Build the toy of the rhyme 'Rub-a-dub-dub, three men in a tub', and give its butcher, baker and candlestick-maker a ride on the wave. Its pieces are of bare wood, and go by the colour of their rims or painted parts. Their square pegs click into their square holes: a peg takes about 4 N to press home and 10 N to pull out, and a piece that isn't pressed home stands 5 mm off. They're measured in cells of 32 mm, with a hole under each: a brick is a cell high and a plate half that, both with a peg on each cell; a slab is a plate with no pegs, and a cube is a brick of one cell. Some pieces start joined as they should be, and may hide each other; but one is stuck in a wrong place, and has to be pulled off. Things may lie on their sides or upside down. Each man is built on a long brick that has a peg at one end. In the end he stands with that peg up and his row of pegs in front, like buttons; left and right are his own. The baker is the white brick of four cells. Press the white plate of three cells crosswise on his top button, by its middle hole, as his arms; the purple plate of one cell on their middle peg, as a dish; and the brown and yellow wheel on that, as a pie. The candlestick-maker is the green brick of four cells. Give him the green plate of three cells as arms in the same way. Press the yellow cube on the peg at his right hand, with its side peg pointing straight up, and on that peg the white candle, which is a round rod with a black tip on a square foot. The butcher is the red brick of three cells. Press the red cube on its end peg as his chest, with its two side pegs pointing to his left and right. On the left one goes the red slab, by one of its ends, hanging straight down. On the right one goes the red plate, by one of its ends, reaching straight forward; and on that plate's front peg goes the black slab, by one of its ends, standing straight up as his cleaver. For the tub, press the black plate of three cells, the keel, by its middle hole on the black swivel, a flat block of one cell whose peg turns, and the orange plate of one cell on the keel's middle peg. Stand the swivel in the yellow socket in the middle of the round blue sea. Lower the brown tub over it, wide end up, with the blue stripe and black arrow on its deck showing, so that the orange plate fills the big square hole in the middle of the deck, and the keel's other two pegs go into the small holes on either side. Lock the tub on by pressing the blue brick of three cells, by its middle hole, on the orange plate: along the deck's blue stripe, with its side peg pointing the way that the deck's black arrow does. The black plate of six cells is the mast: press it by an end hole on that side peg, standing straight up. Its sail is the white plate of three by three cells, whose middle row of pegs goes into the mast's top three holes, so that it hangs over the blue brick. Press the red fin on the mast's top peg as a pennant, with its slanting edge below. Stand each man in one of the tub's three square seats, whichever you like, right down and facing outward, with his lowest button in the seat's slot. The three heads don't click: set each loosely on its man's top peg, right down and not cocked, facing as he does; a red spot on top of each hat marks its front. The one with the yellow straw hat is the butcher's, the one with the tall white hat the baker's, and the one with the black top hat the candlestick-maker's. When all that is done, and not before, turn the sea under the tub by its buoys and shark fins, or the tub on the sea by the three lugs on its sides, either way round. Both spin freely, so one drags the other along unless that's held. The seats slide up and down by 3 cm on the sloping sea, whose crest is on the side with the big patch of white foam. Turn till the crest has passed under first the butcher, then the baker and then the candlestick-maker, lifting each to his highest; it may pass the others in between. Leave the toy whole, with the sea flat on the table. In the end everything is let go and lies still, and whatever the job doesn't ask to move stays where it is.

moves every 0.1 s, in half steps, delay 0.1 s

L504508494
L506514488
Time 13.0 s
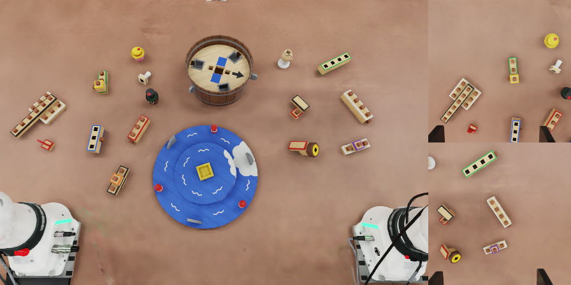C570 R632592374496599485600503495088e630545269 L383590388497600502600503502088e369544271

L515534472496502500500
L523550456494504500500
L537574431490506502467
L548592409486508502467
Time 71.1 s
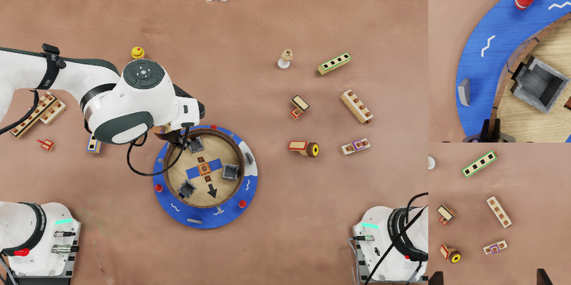C570 R632592374496599485600503495088e630545269 L467685315501600496577497436011e385546271

L506498502500500500526
L512498504500500498514
L514500504
L514500502
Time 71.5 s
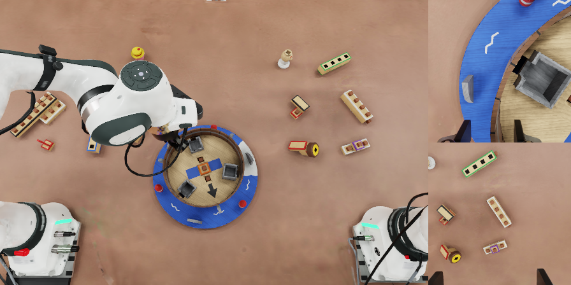C570 R632592374496599485600503495088e630545269 L466685314500600497577498436044e384546269

L514500502
L514500502
L512502502
L510504500
L508506498
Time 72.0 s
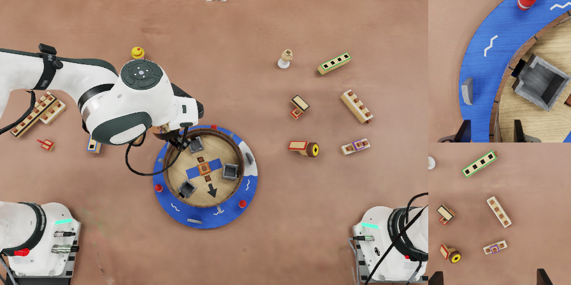C570 R632592374496599485600503495088e630545269 L467684315501600497577497436044e384546270

L506508498
L504508496
L504508496
L504498498
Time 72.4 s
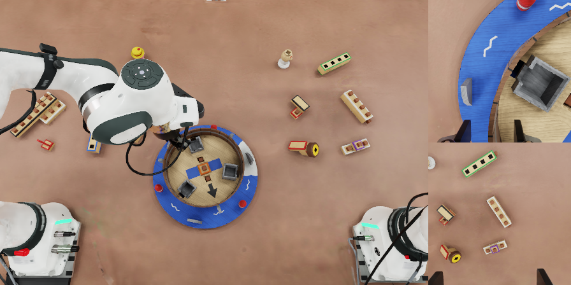C570 R632592374496599485600503495088e630545269 L467684315501600497577497436044e384546270

L504490500
L502478500
L500470500
L496454498
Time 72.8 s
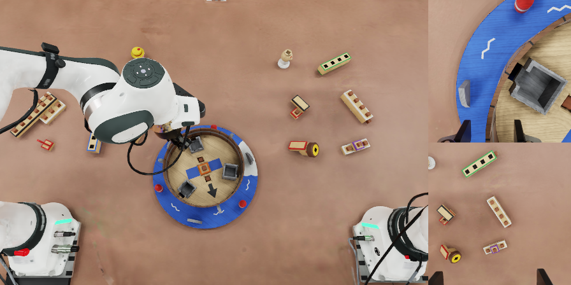C570 R632592374496599485600503495088e630545269 L468684315502600497577496436044e385546270

L494440496
L490438496
L488440494
L484454492
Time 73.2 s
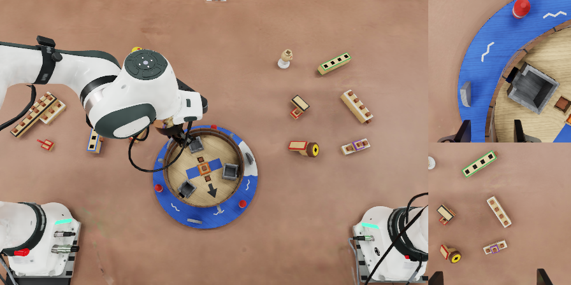C570 R632592374496599485600503495088e630545269 L470679316501600496577497436044e384546269

L484466488
L484476488
L486482486
L486482486
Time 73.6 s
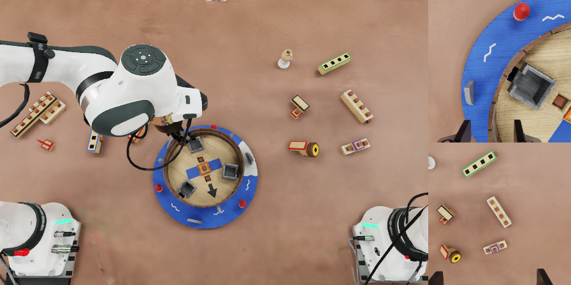C570 R632592374496599485600503495088e630545269 L470676317501600497577497436044e383545267

L486482486
L486484490
L486486494
L488494496
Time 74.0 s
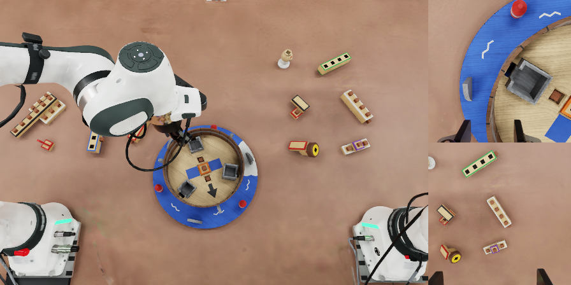C570 R632592374496599485600503495088e630545269 L469675315501600495577496436044e382545265

L490500498
L496504500
L500504500
L504504502
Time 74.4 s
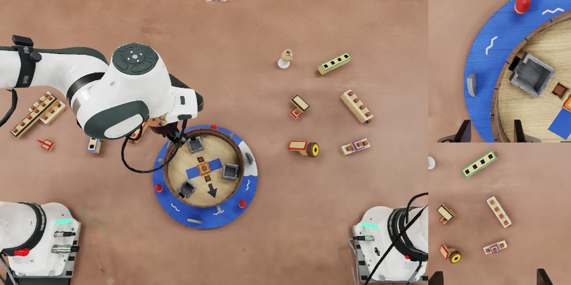C570 R632592374496599485600503495088e630545269 L467674315501600497577497436044e381545262

L506502502
L506502504
L506502504
L506502504
L506502504
L506502504
L504492504
L500484506
L474484515496494500500
L446486523496490502500
L401498536494482506511
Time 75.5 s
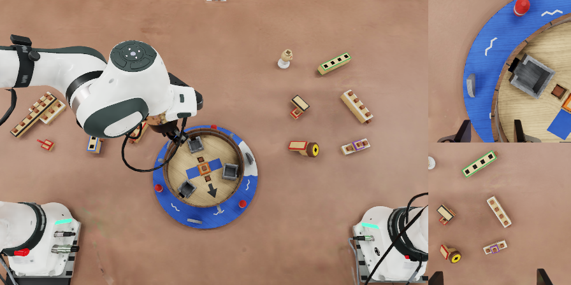C570 R632592374496599485600503495088e630545269 L467673316502600495578495437044e381545262

L365510543492476508511
L337522545490466510510
L323530546488460512500
L319534544486456512500
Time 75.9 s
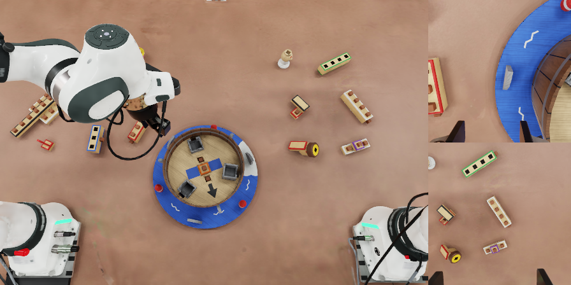C570 R632592374496599485600503495088e630545269 L450676324501600490585494448055e378544261

L323534542484454512500
L327536540482452512500
L331538539482454510500
L345542535484460510500
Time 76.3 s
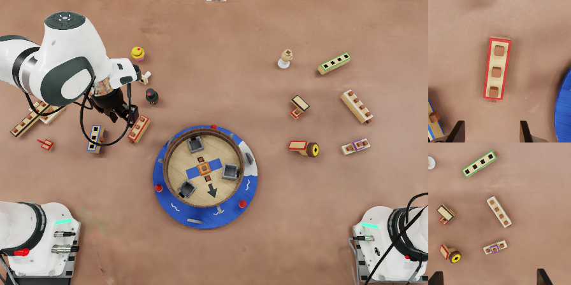C570 R632592374496599485600503495088e630545269 L424682333499598483595496470055e375544263

L357548533486466510500
L380552524488476510500
L398552520488484510500
L428558511492492510500
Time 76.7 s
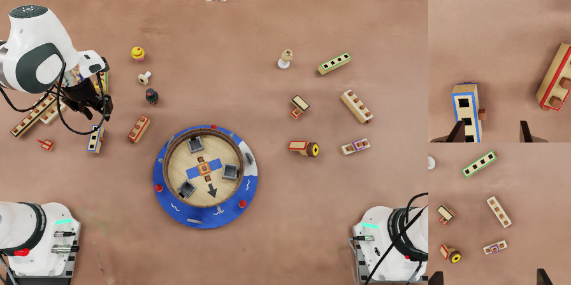C570 R632592374496599485600503495088e630545269 L404687338501597477599496490055e373544268

L448562505496496508500
L470558501498500508500
L482552494498502506500
L486536494498502506500
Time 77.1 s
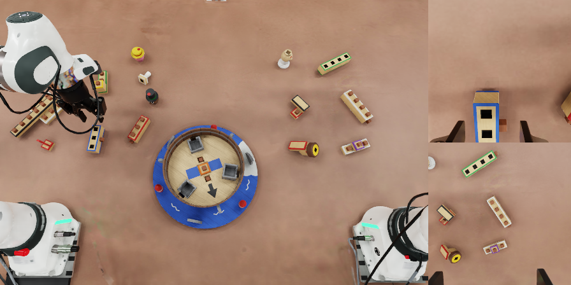C570 R632592374496599485600503495088e630545269 L397694339502597474600497494055e372545274

L486524496500502506500
L486514498500502508500
L484510500500502508500
L484510500500502508500
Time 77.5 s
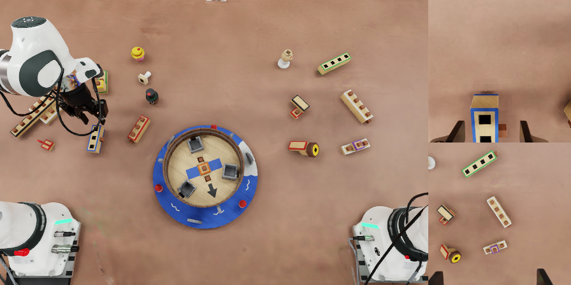C570 R632592374496599485600503495088e630545269 L398696338502596474600496494055e372546277

L486510500500502508500
L488510498500500506500
L494508498
L498506498
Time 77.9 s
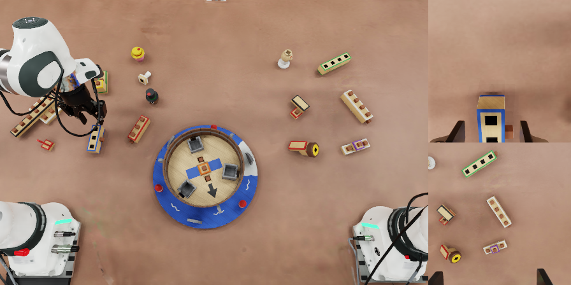C570 R632592374496599485600503495088e630545269 L396697338499596474600499492055e372546278

hold
hold
hold
hold
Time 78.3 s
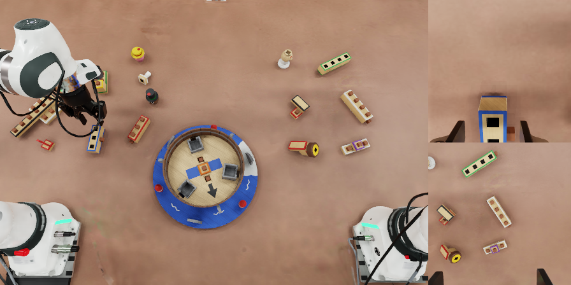C570 R632592374496599485600503495088e630545269 L395698338499596474600500493055e372546278

hold
hold
hold
hold
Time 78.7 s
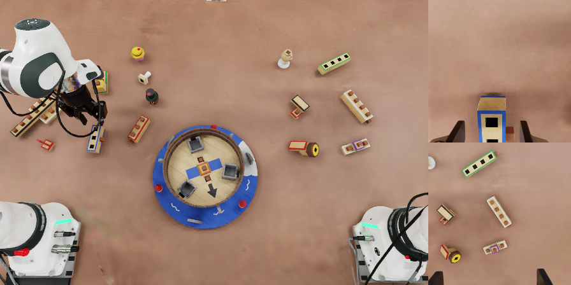C570 R632592374496599485600503495088e630545269 L396698338498596474600500493055e372546278

hold
L498508496
L498518494
L496532490
L498542488
L498546488
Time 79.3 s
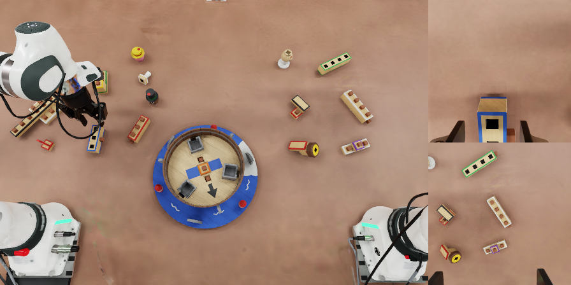C570 R632592374496599485600503495088e630545269 L395700338499597475600500493055e372547279

L500540490
L500534492
L500528496
L500524496
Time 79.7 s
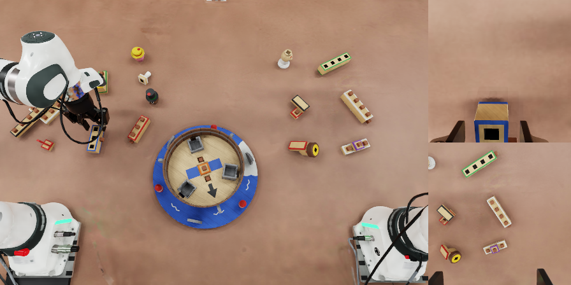C570 R632592374496599485600503495088e630545269 L395705336499597474600499493055e372548283

L500522496
L500522496
L500522496
L500520496
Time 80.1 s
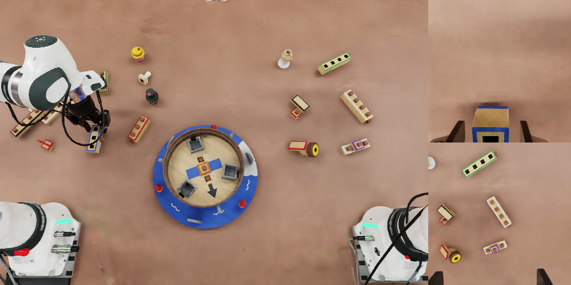C570 R632592374496599485600503495088e630545269 L395708335499597474600499493055e372549286

L500514498
L500510498
L500506500
L500504500
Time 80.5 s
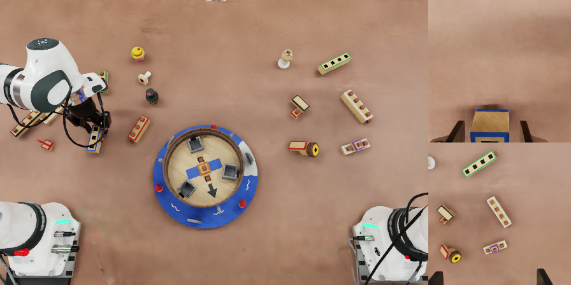C570 R632592374496599485600503495088e630545269 L395709335499597474600499493055e372549287

hold
hold
hold
hold
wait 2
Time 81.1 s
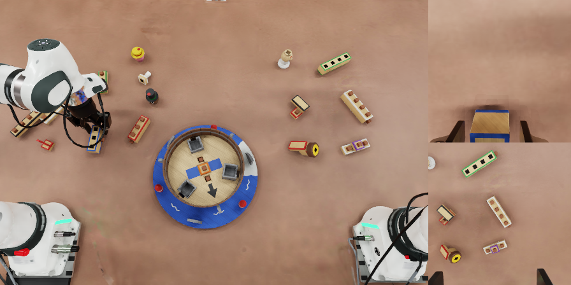C570 R632592374496599485600503495088e630545269 L395710335499597474600500493055e372550288

hold
hold
R492502498 L502498502500500500460
R482504498500500504500 L502498502500500500460
R456510493500500510500 L502498502500500500460
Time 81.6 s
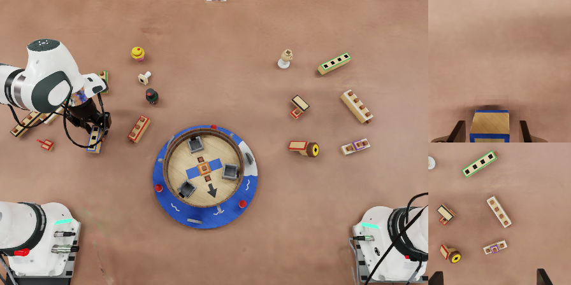C570 R632592374496599485600503495088e630545269 L395710335499596474600500493046e372550288

R432514489502500516500 L502498502500500500462
R398524484503500528478 L502498502500500500467
R374530479503502536478 L502498502500500500468
R355536471505502546479 L502490502500500500468
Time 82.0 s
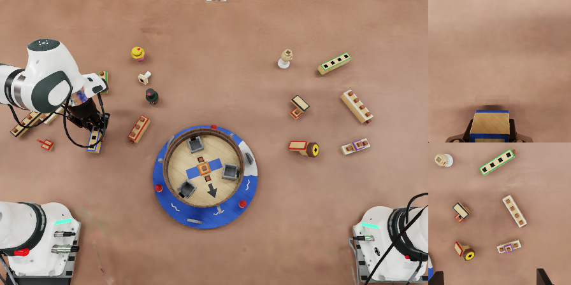C570 R623594374487598485599512497080e630545268 L395710335499597474600500493032e372550288

R345538465507504554495 L500480500
R341540461507504562500 L500456500
R343540457507504566500 L500432496
R347540455509502570500 L518406500500500494490
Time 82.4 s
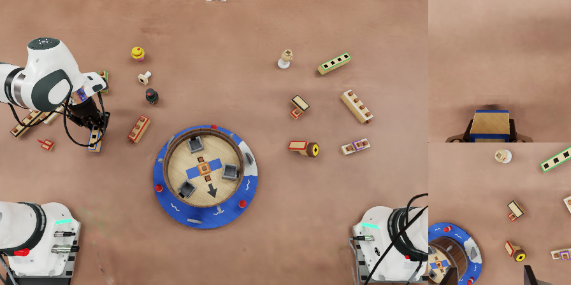C570 R599598372460591486592540496067e629544264 L395709336498597474600500493032e372549287

R351542457509502572500 L538388501500500488490
R353542457509502572500 L574374506502500476490
R355540459509502572500 L602368510501502466490
R357540459509502572500 L622368515501502454490
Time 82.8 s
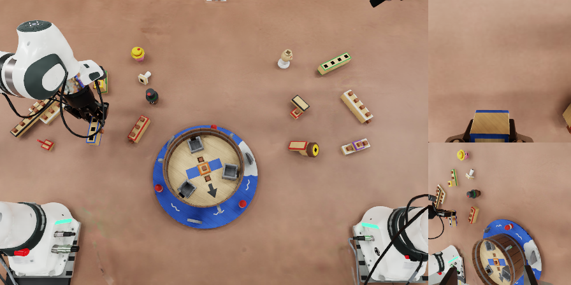C570 R574602368429570488570571498067e629543258 L401696339503597474600495495032e372546278

R357538461509504572500 L632370517501502448490
R357538463507504570500 L634374519501502440490
R357538465507504568500 L636378521503502438490
R355542471507504562500 L635378523503502434490
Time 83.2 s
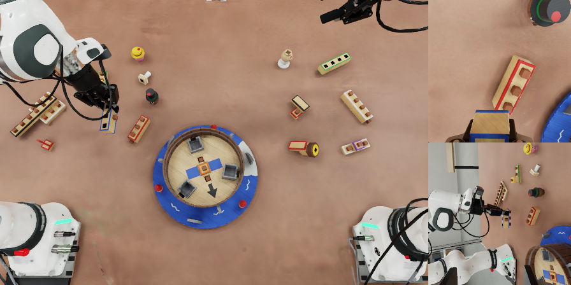C570 R551605363408537489537593502067e628543258 L420680343526593476596472496032e373544269

R353546477505504558500 L635378525505502430490
R362548483503504548500 L635378527505502428490
R372546487503504540500 L635376529504500426490
R392538490503504528500 L635376529504500426490
